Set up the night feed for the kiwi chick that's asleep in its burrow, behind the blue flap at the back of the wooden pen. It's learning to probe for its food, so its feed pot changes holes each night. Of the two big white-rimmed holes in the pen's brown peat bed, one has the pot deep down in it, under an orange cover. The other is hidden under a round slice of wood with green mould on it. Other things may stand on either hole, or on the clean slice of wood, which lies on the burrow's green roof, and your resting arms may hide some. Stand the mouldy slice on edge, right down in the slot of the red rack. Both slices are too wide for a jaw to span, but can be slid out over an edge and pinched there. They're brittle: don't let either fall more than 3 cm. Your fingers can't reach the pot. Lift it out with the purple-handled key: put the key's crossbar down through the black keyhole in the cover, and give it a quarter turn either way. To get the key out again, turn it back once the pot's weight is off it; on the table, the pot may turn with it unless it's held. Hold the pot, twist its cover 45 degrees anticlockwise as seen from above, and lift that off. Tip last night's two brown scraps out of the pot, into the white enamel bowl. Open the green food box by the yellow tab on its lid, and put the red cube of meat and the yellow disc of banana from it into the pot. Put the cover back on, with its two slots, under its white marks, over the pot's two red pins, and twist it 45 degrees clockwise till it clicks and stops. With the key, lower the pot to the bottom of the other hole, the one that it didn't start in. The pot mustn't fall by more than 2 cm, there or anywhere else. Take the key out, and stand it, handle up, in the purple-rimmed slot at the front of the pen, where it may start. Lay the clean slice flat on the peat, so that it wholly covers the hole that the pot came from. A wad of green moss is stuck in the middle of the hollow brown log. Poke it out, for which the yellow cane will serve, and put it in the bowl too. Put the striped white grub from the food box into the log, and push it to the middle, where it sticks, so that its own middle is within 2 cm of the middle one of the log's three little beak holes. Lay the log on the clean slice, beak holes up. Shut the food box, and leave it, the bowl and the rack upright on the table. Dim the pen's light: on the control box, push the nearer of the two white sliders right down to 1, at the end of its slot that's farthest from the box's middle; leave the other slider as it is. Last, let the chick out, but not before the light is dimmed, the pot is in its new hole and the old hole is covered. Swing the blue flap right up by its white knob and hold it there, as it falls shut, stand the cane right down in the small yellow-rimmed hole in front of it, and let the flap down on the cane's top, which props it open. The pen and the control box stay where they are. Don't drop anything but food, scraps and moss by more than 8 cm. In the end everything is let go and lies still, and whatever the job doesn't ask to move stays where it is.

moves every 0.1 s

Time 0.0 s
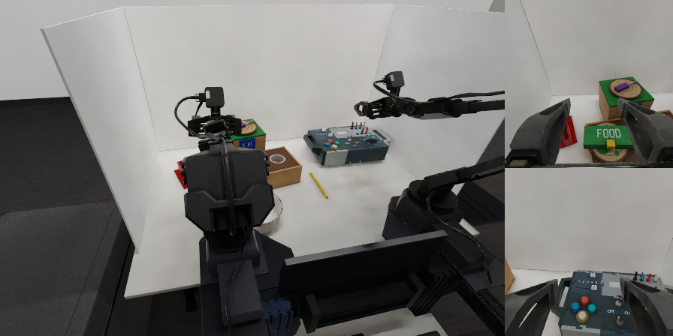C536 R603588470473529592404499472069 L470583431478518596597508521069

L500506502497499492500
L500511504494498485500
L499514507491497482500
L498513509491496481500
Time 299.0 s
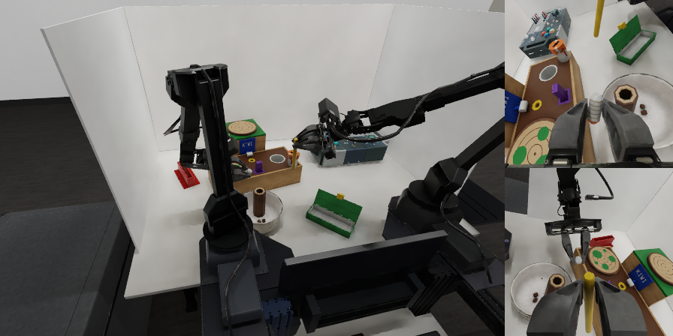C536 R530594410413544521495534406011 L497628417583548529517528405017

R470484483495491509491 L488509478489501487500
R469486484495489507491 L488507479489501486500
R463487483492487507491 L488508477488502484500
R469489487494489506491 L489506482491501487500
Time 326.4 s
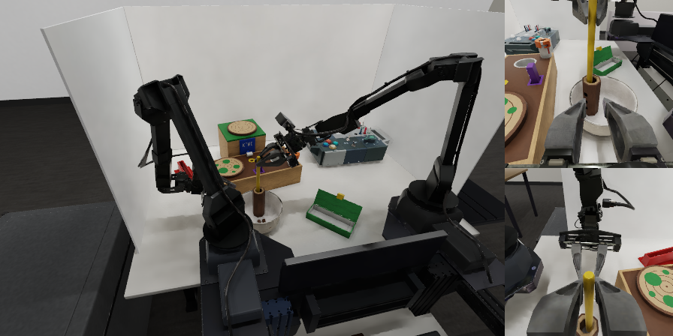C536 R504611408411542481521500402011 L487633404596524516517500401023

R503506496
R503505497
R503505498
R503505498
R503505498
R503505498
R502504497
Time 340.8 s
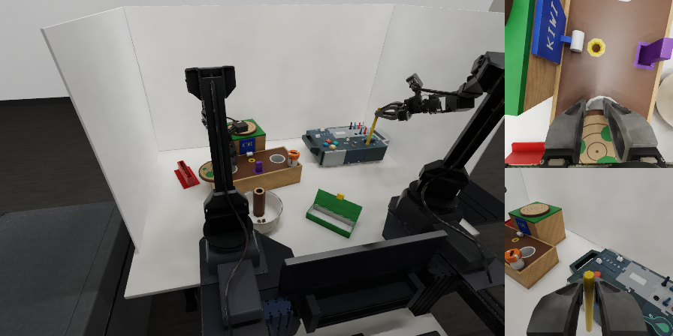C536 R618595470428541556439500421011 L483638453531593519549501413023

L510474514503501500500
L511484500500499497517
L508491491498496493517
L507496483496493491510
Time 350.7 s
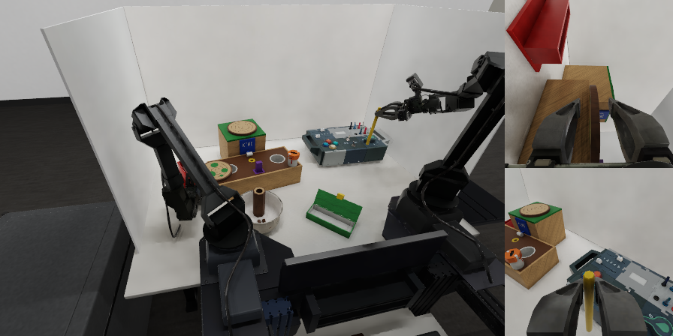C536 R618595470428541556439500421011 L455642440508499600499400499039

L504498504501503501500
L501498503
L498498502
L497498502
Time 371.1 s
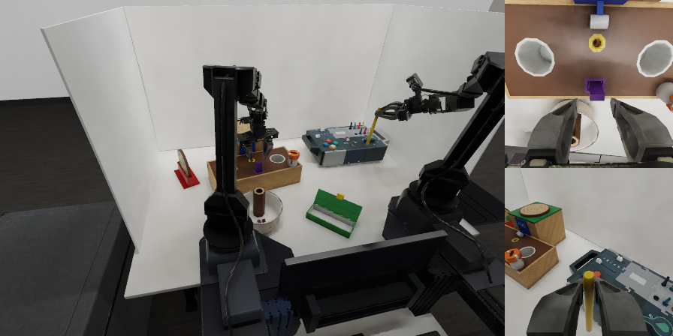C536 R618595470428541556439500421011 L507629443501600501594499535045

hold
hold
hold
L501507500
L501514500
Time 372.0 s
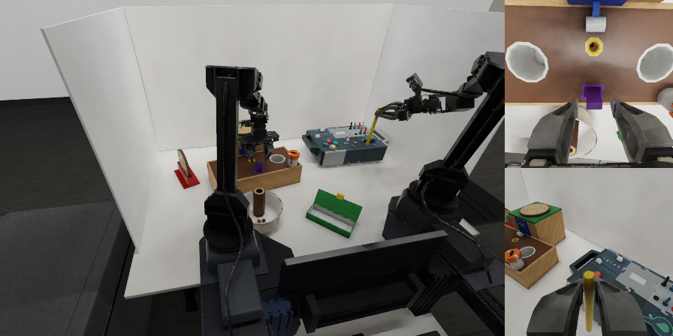C536 R618595470428541556439500421011 L508633444501600502594498535045

L499512496
L500512496
L500511496
L500512496
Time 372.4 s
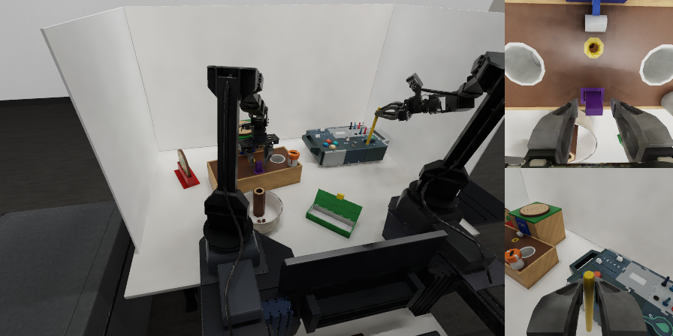C536 R618595470428541556439500421011 L508636445501600502594498535045

L499509496
L499506496
L499503496
L499503496
L499503496
L498503495
L499503496
L499503496
L499503496
L499503496
L498502495
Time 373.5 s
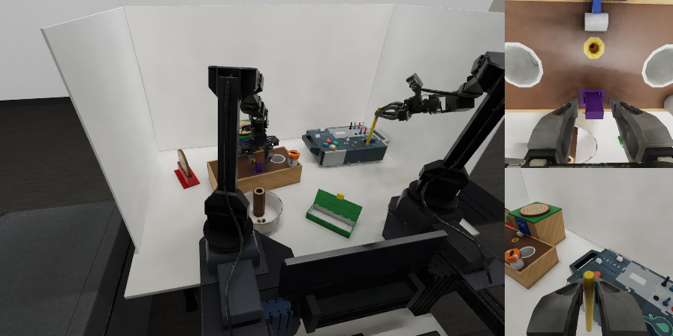C536 R618595470428541556439500421011 L508638444501600502594499535045

L499502496
L500501498
hold
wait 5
L499500499500500500460
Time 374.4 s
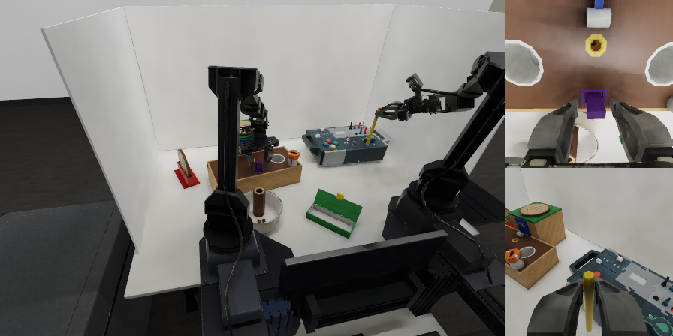C536 R618595470428541556439500421011 L508638443501600501594499535039

L499500499500500500460
L500499501500500499469
L500499500500500500478
L500499500500500500478
L501499500500501500478
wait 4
L500485504502500499490
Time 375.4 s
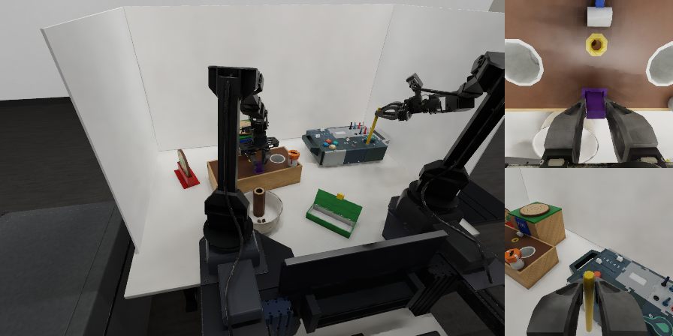C536 R618595470428541556439500421011 L508638443501600501594499535023

L501470508503500499490
L502458512505500499490
L503453515506500498490
L502444511505500499490
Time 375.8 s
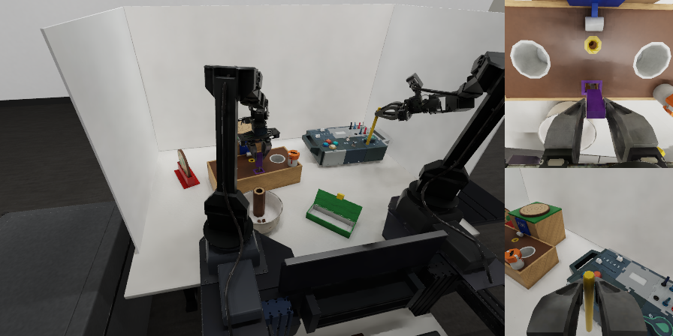C536 R618595470428541556439500421011 L508627444501600502594499535023

L501436508505500499490
L498449493503505499490
L494469477501510500490
L492483467498513501490
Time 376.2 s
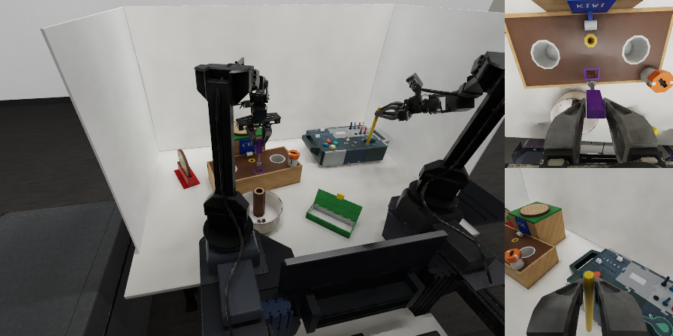C536 R618595470428541556439500421011 L507613440502600503596498528023

L504481475499516501490
L516475485500518500490
L530476496501519500490
L537477506501517500490
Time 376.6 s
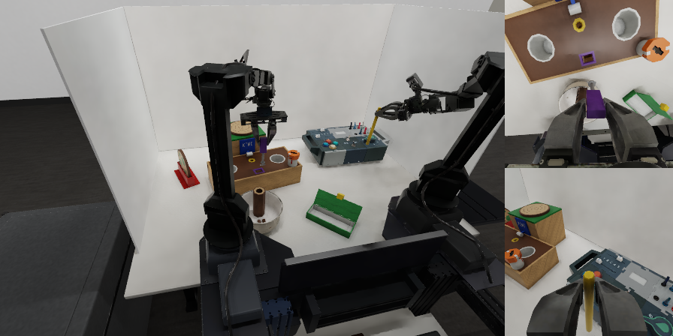C536 R618595470428541556439500421011 L513606434501600501600499507023

L536481509501514500490
L536483512501514500490
L535481514502514499490
L537480515502514499490
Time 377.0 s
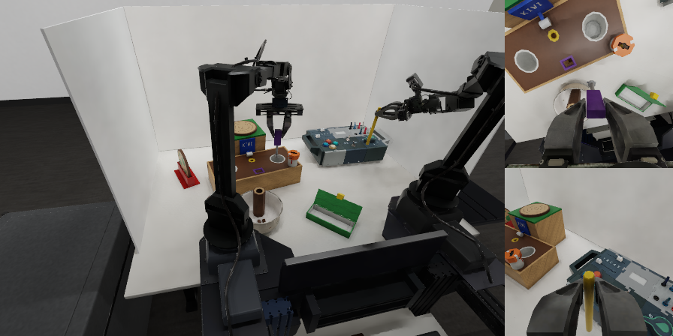C536 R618595470428541556439500421011 L525600437502600502600499490023

L525485511502509499490
L525489515502510499490
L528491522502513499490
L529492523502513499490
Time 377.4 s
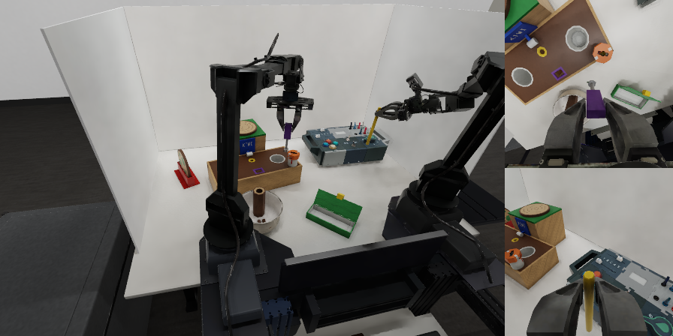C536 R618595470428541556439500421011 L534597443502600502597498477023

L525496523502512499490
L518500523502510499490
L514502523502508499490
L511501520502507499490
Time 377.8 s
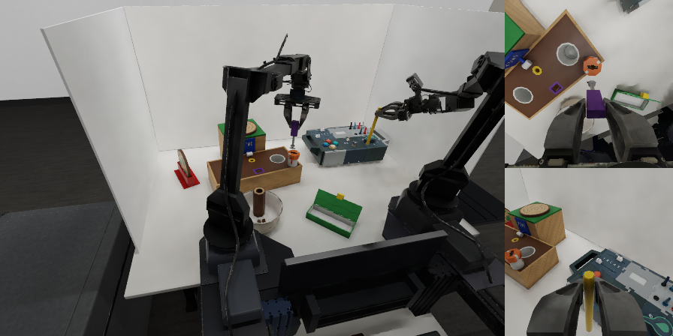C536 R618595470428541556439500421011 L540599449502600503594499466023

L509500516502506499490
L508498514502505499490
L506497512502504499490
L503497508
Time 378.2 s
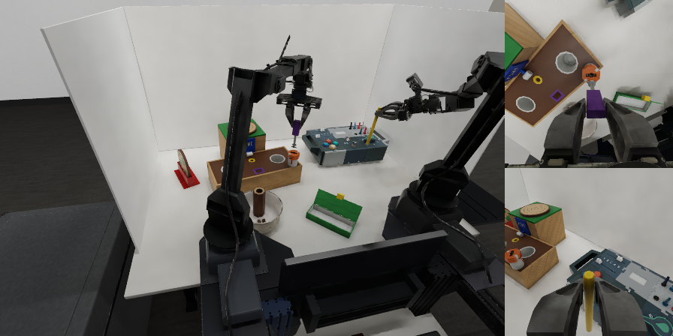C536 R618595470428541556439500421011 L542600453503600503592499461023

L502496505
L502495504
L502495504
L501497502501500500490
L500499500
L499502499499500500490
L498503497
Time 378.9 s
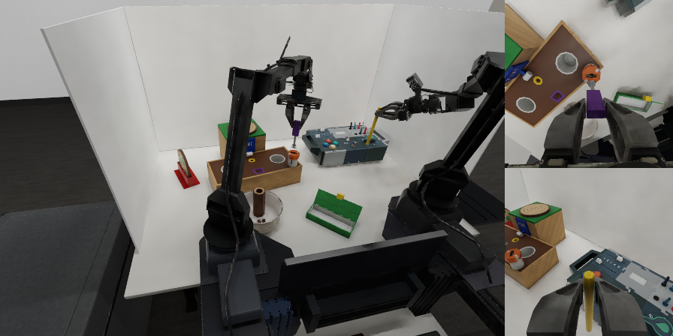C536 R618595470428541556439500421011 L542601453502600502592499460023

L498502498
hold
hold
L501498500
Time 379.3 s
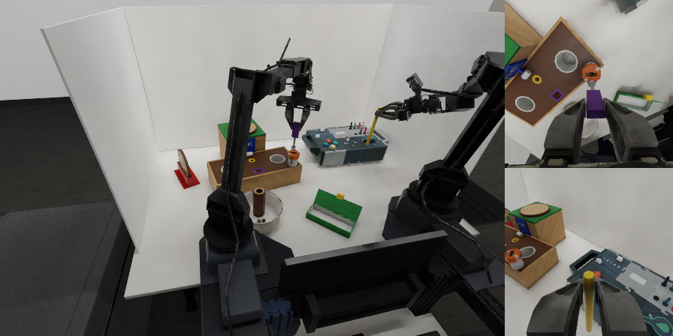C536 R618595470428541556439500421011 L542602452502600501592499460023

L501498500
hold
L500498501
L500497501
L500498500
L500498500
L500498500
L500497500
L501496501
L501500501
L501503502502501499490
L501504503
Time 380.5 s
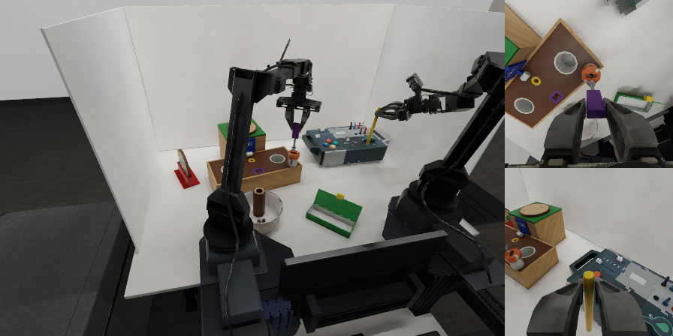C536 R618595470428541556439500421011 L542603453502600502592499460023

L500505503503500499490
L501505503503500499490
L501504502503500499490
L500501502
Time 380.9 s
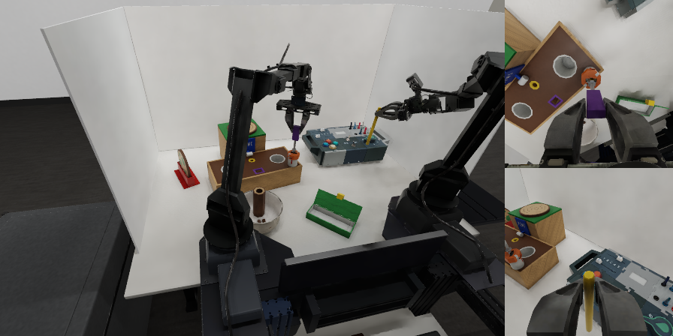C536 R618595470428541556439500421011 L542606453503600504591499460023

L499498501
L499497501
L500497500
L500497500
L499497501
L499497501
L499496501
L500496501
L500496501
L500497500
L500497500
L499496501
L499496501
L499497500
L500497500
L500496500
L499496501
L499497501
L499496502
L500499502
L500502502
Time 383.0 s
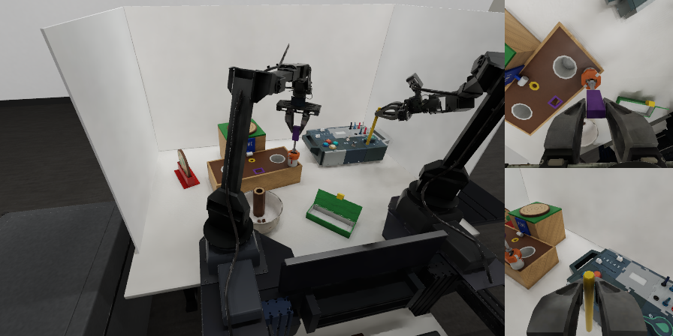C536 R618595470428541556439500421011 L542606453504600505591498460023

L500503502
L500506501
L499507500
L499506501
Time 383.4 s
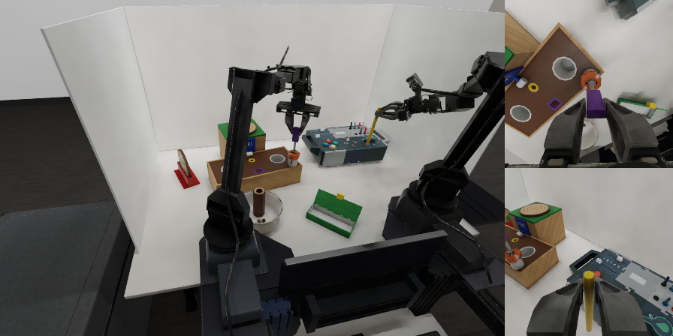C536 R618595470428541556439500421011 L542607454504600506592498460023

L499504501
L499502501
L499502500
L499502500
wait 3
L500503501
L500505501
L500505500
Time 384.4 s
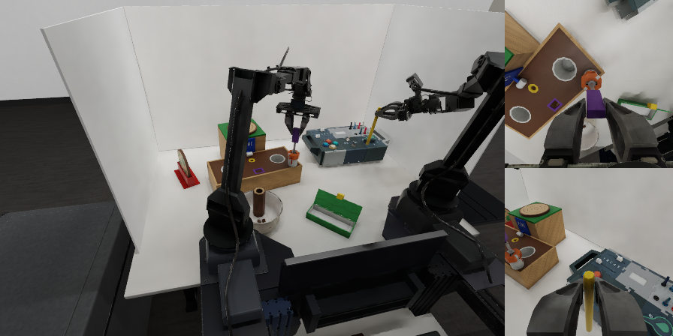C536 R618595470428541556439500421011 L542608454504600506591499460023

L500504500
L500503500
L500502500
L500502500
L500502500
L500502500
L500502500
L500502500
hold
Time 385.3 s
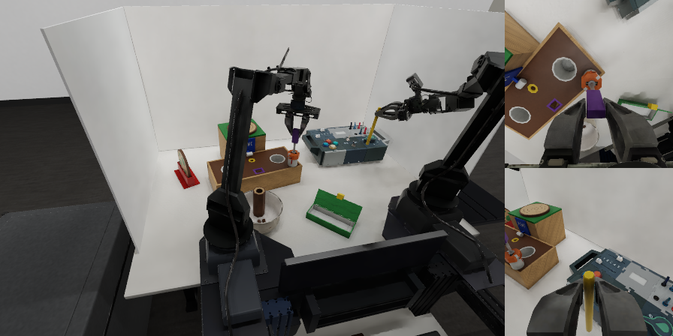C536 R618595470428541556439500421011 L542609454504600506591499460023

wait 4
L500501500
hold
L500501500500492499490
L500501501500484499490
L499501501500479499490
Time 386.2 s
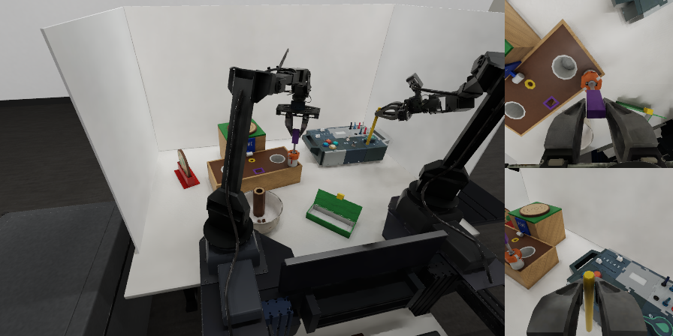C536 R618595470428541556439500421011 L542609454504600506596498471023

L498500500500478499490
L498500500500478498490
L498501500499477498490
L498501501499477498490
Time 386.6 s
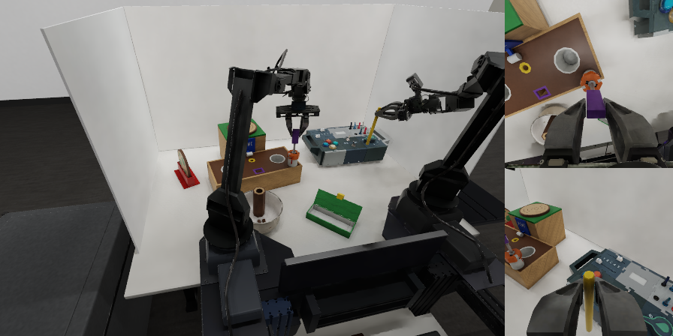C536 R618595470428541556439500421011 L542609454504600506600496499023

L498501500499477499490
L497501500499477499490
L498500500499478499490
L498500500499478499490
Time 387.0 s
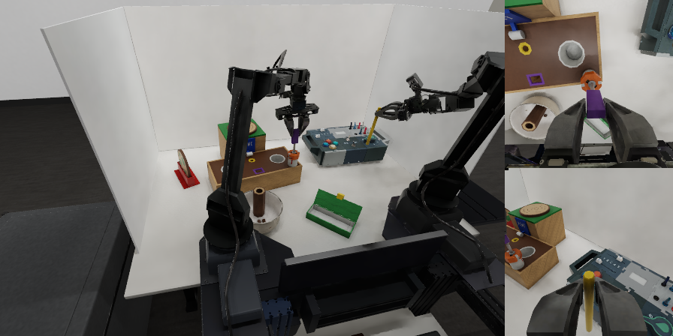C536 R618595470428541556439500421011 L542609454504600506596495527023

L497500500499477499490
L498501500499477499490
L497500500500477498490
L497500500500477498490
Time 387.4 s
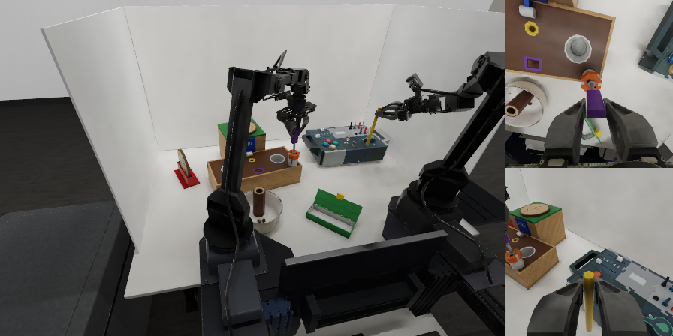C536 R618595470428541556439500421011 L542609454504600506585494553023

L497501499499477499490
L497501499499477499490
L497501499499477499490
L498501499499478499490
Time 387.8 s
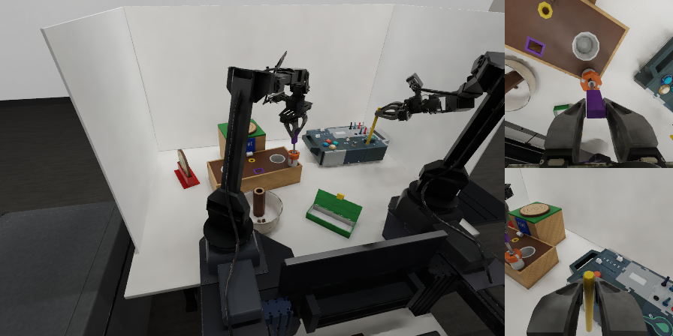C536 R618595470428541556439500421011 L542609454504600506566493575023

L497501499499478499490
L497501499499477499490
L497501499499477499490
L497500499499485499490
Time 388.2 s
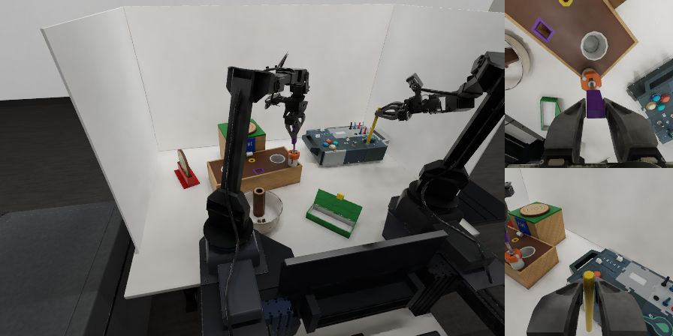C536 R618595470428541556439500421011 L541609454504600506544493590023

L497500499500494500490
L497501499
L497501499
L498501499
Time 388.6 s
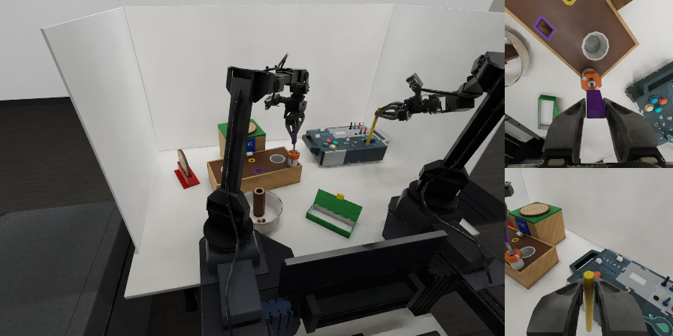C536 R618595470428541556439500421011 L541609454504600506542493591023

L498501499
L498501499
L498500499
L498501499
L498501499
L498501499
L498501499
L498501499
L498490500
L499480501501499499490
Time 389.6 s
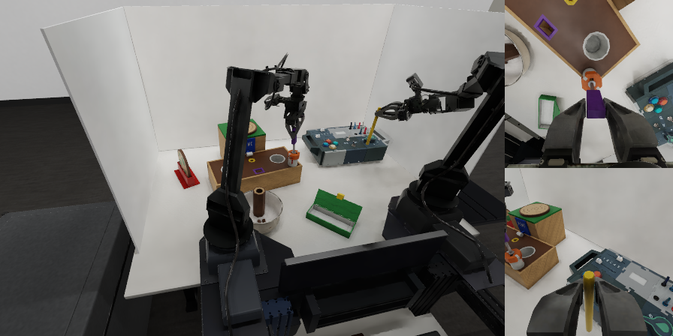C536 R618595470428541556439500421011 L541609453503600506541493591023

L497474502
L495470503
L480478500501500500490
L468488497500501500490
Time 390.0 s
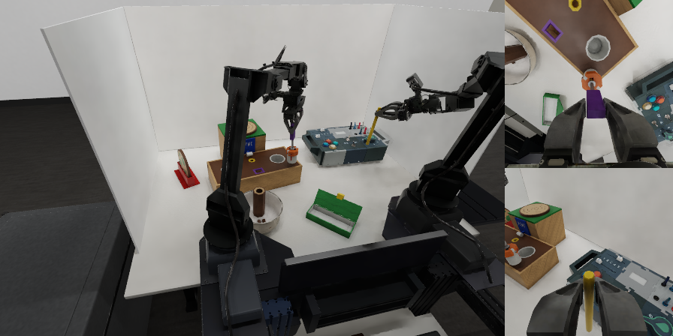C536 R618595470428541556439500421011 L538604453503600505541494591023

L466494496499500500490
L463496497
L461494498500501500490
L469493499
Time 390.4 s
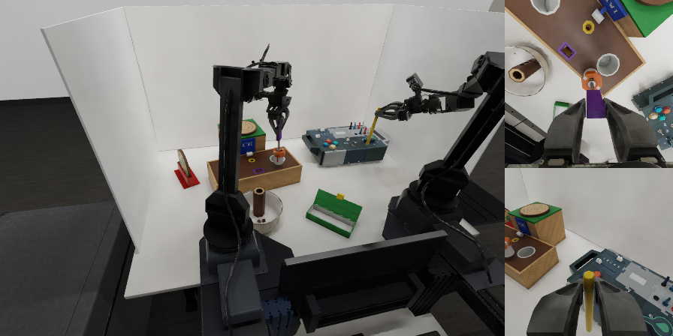C536 R618595470428541556439500421011 L525604451502600503542497591023

L468494499
L465494498
L469494499
L467495499500500500490
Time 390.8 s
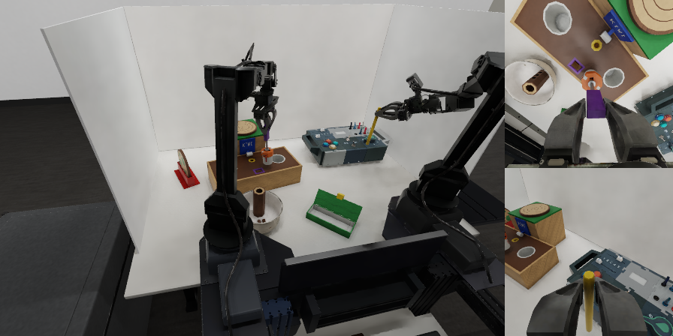C536 R618595470428541556439500421011 L514603451502600503542497591023

L465496498
L469496498
L466496497500500501490
L464497496
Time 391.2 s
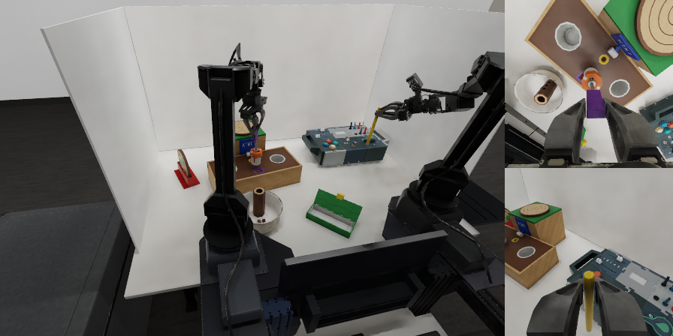C536 R618595470428541556439500421011 L503604450502600501543498590023

L469496497
L465498497500500500490
L466499497
L471499498
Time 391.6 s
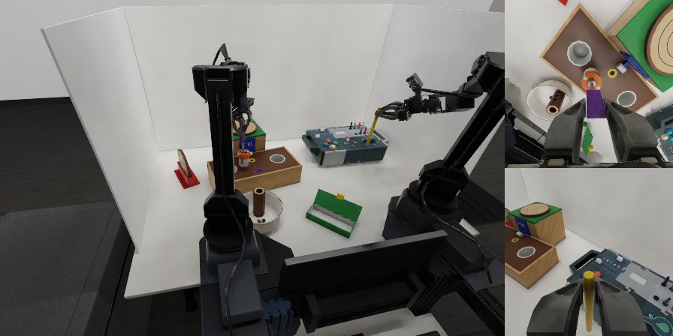C536 R618595470428541556439500421011 L491604448501600500544499590023

L475499498
L479500498
L480499499
L486499500
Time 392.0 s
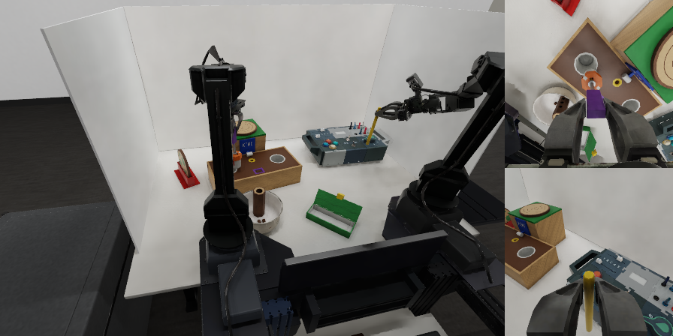C536 R618595470428541556439500421011 L484605448501600500543499590023

L489498500
L490499499
L489499500
L489498500
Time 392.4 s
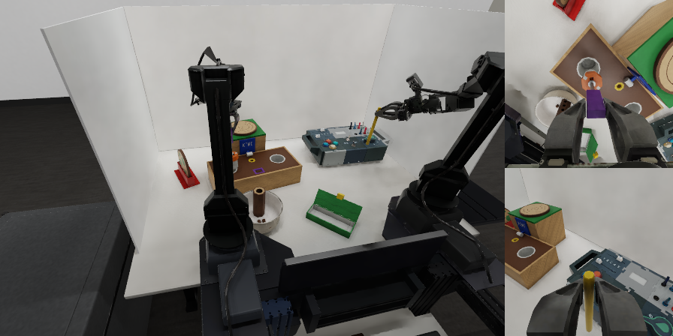C536 R618595470428541556439500421011 L481606447501600500544499590023

L490498500
L490499500
L490499500
L493498500
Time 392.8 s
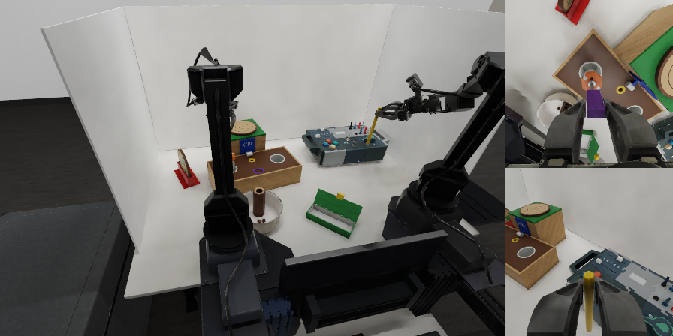C536 R618595470428541556439500421011 L478606447501600500543499590023

L496497501
L498497500
L498497501
L498498500
L498497501
L498497501
L498497501
L498497501
L498497501
L498497501
L498497501
L498497501
L499497501
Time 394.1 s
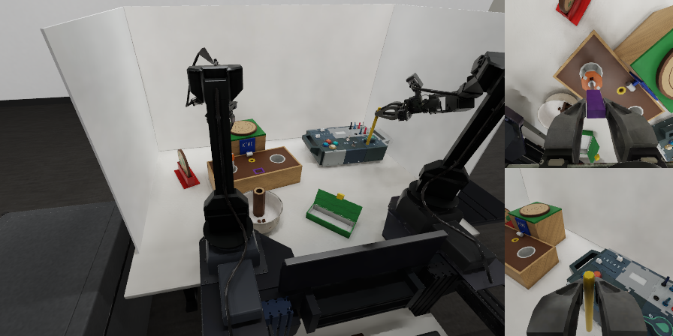C536 R618595470428541556439500421011 L477606447501600501544499590023

L499497501
L499497501
hold
hold
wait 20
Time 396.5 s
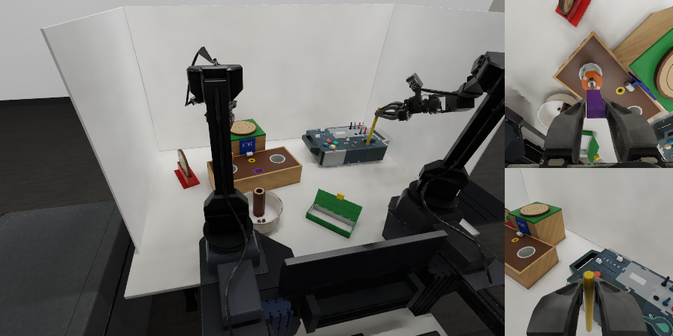C536 R618595470428541556439500421011 L477606447501600501544498590023

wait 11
L501508499
L502514500
L502519499
L502521497
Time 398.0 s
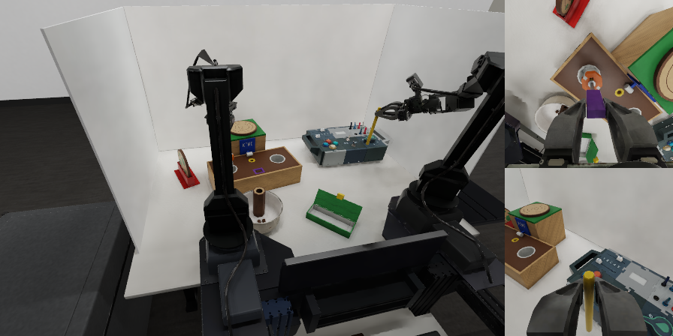C536 R618595470428541556439500421011 L477608448501600503544497590023

L503520496
L503516496
L503515496
L503516497
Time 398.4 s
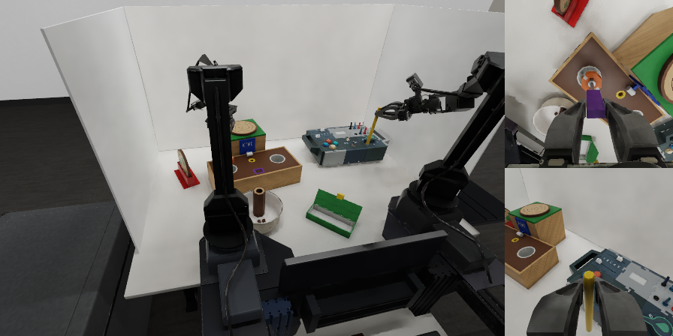C536 R618595470428541556439500421011 L477611448501600504543496590023

L504517497
L504517496
L504516496497501500490
L503512496
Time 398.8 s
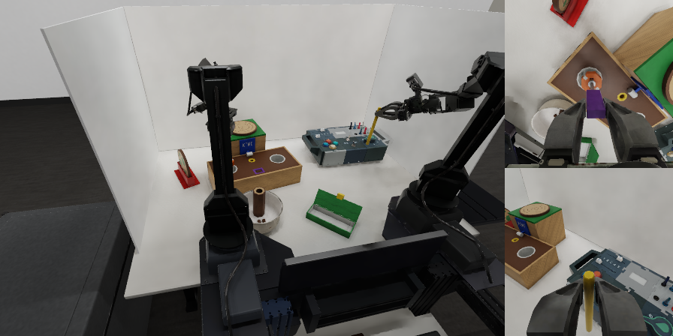C536 R618595470428541556439500421011 L477614448501600503543497590023

L503510496
L504508496
L504508497
L503508496
L504508497
L503508496
L503508496
L503507497
L503507497
L503507497
L503507497
L503507497
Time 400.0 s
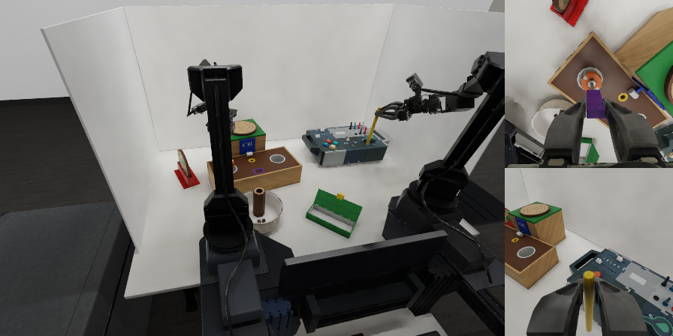C536 R618595470428541556439500421011 L477615448501600502543497590023

L504506497
L502504498
L501503498
L501502499
L501502499
L501502499
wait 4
